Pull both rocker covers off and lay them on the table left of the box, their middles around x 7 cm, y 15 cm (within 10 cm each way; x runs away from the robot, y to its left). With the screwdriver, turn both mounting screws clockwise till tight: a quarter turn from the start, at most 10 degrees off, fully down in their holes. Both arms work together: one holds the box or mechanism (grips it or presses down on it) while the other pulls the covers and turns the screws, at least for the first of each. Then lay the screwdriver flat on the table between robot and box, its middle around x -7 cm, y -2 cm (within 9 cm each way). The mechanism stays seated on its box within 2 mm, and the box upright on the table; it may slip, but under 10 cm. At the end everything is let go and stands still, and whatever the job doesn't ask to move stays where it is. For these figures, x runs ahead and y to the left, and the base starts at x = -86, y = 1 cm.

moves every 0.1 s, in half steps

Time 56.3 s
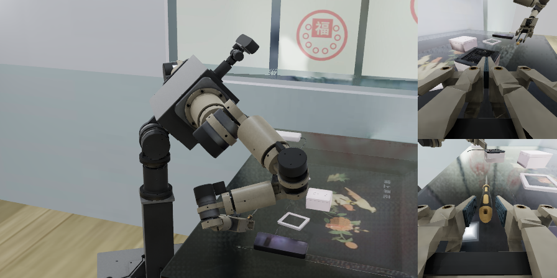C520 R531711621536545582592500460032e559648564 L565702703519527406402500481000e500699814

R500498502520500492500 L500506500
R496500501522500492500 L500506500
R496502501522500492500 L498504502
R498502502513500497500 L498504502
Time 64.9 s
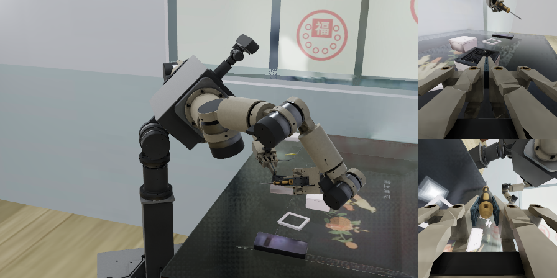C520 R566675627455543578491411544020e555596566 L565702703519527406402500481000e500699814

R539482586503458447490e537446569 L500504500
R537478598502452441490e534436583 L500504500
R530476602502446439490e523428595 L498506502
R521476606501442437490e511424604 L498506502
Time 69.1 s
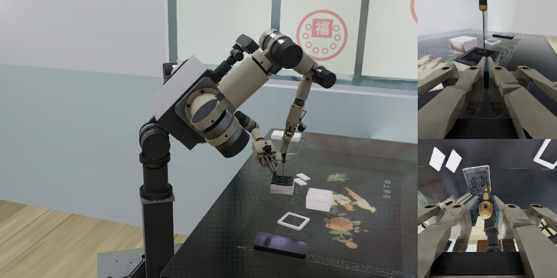C520 R570671685477597506469498405020e550563638 L565702703519527406402500481000e500699814

R500506500500470500490 L498504502
R500506500500478500490 L500506500
R500502502500492500490 L500506500
R500502500 L500504502
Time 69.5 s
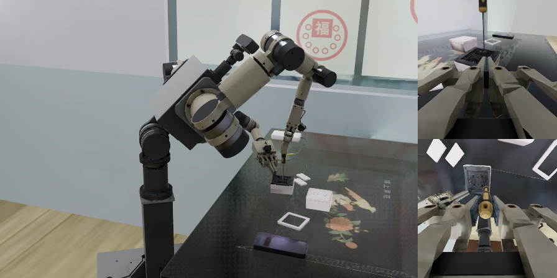C520 R570671685476597503481498402020e552564639 L565702703519527406402500481000e500699814

L500504502
L498506500
L498506500
L500504502
L500504502
L500506500
L500506500
L498504500
L498504502
L500506502
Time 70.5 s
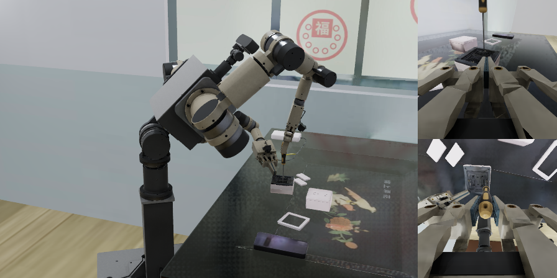C520 R570672685476597503482498402020e552564639 L565702703519527406402500481000e500699814

L500506500
L500504500
R500502500502502502490 L500504502
R498500498 L500506502
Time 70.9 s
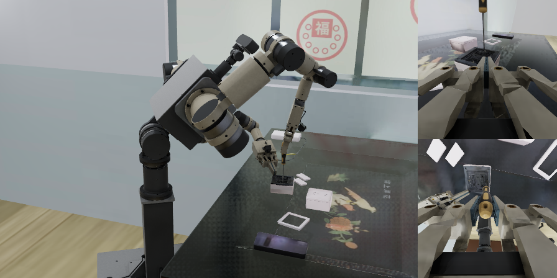C520 R570671685476597503481499402020e552564639 L565702703519527406402500481000e500699814

R498500498502502502490 L500506500
L498504500
L498504502
R500504500 L500506502
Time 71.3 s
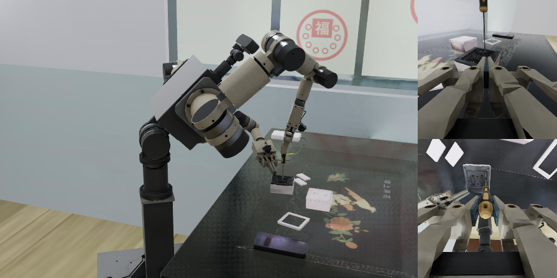C520 R570671685475597504481499402020e552564638 L565702703519527406402500481000e500699814

R500506500 L500506500
R498506500 L500504500
R498506500 L500504500
R500506500 L498506502
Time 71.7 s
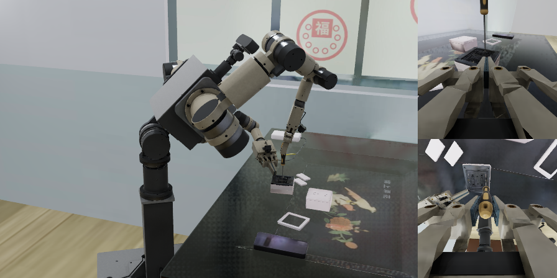C520 R570672685475597504480499402020e552565638 L565702703519527406402500481000e500699814

R500506500 L498506502
R500506500 L500504500
R500506500 L500504500
L500506500
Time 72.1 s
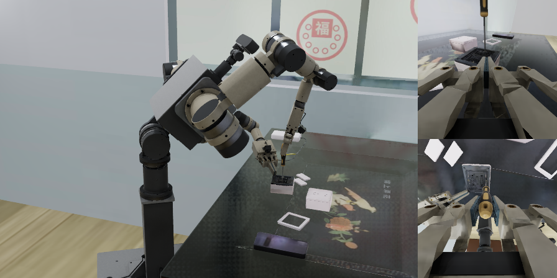C520 R570673685475597504480499402020e553565638 L565702703519527406402500481000e500699814

L500506500
L498504502
L498504502
L500506500
L500506500
L498504502
L498504502
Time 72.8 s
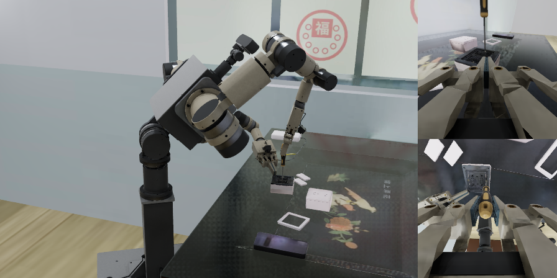C520 R570673685475597504480499402020e553565638 L565702703519527406402501481000e500699814

L500506500
L500506500
L500504500
L500504502
L498506502
R500500500500516500490 L498506500
R502500500500532500490 L500504500
R502500500500534500490 L500504502
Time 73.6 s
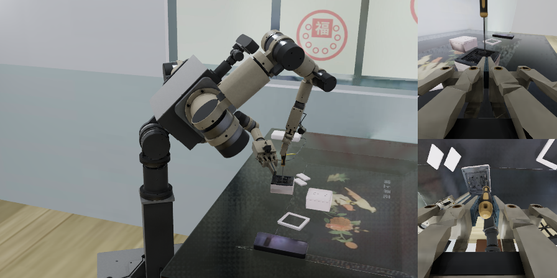C520 R570673685476597507468499405020e552564637 L565702703519527406402501480000e500699814

R500500500500534500490 L498506502
R500500500500536500490 L498506500
R500502500500536500490 L500504500
R502502500500534500490 L500504500
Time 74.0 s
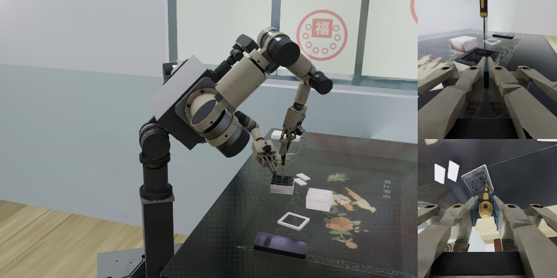C520 R570673685480597515441500419020e548561634 L565702703519527406402501481000e500699814

R502500500500534502490 L500506500
R500500500500536502490 L498506500
R500500500500536500490 L498504502
R502500500500534500490 L500504502
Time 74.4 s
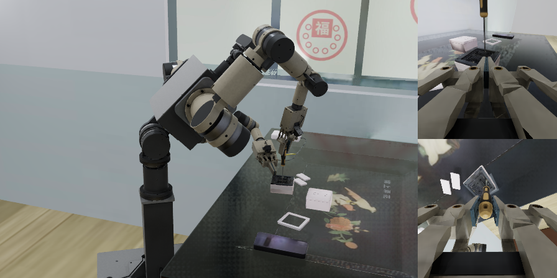C520 R570673685484597520421499439020e544559633 L565702703519527406402501480000e500699814

R502502500500534500490 L500506500
R502502500500536500490 L500506500
R500500498500536500490 L498504500
R500500498500534500490 L498504500
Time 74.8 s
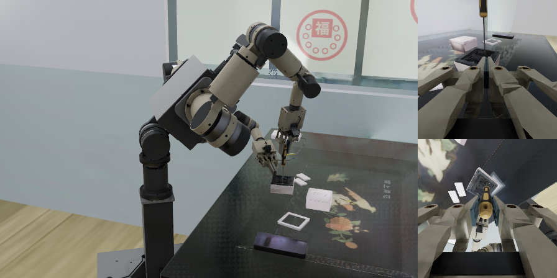C520 R570673685490597524407500463020e539557633 L565702703519527406402501480000e500699814

R502500498500534500490 L500506502
R502502498500536500490 L500506502
R500502500500536502490 L500506500
R500500500500534502490 L498506500
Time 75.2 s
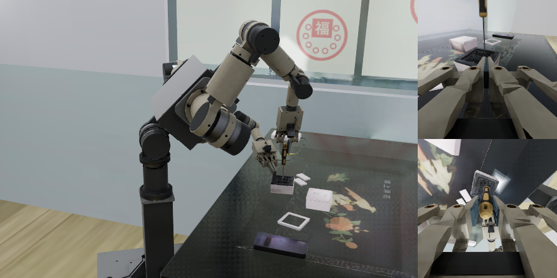C520 R571673685497597526401499490020e533555635 L565702703519527406402500480000e500699814

R500502498498534500490 L498504500
R500502498498536500490 L500504500
R500502498500536500490 L500506502
R500502498500534500490 L498506502
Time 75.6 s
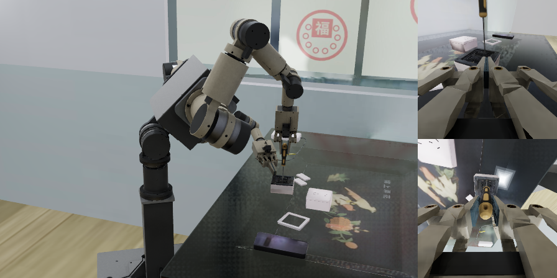C520 R571673685503597525401500515020e527554637 L565702703519527406402500481000e500699814

R500500498500534500490 L498504500
R500502498500534500490 L500506500
R500502498500534500490 L500506500
R500502498500520500490 L500504500
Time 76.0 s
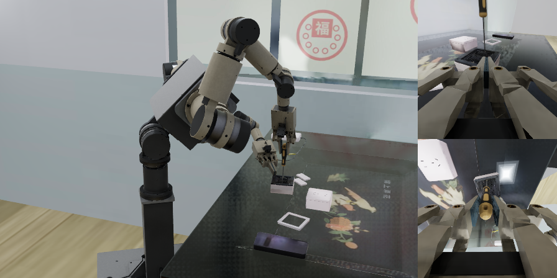C520 R571673685510597524409500541020e520554642 L565702703519527406402500481000e500699814

L500504502
L498506502
L498506500
L500506500
L500506500
L498504500
L498504502
L500506502
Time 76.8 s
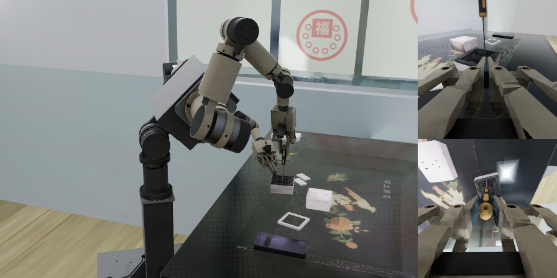C520 R571673685511597524409500542020e519554642 L565702703519527406402501480000e500699814

L500506500
L500506500
L500506500
L498504500
R500498500500492502490 L498504500
